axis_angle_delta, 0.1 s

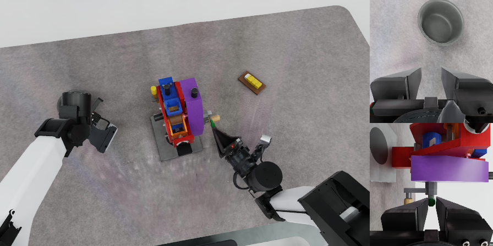R 384 -124 119, 90 44 -3, 2 1 100, 12. L 483 252 90, 49 23 -84, 70 -68 22, 29. Camera 162 1 748, 38 -6 -92, -16 -99 0

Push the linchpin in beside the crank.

right position: 0.3 0.0 0.0; rotation: -0.22 0.33 0.92 0.3; gripper: 0.0
left position: 0.0 0.0 0.0; rotation: 0.49 0.87 -0.08 0.1
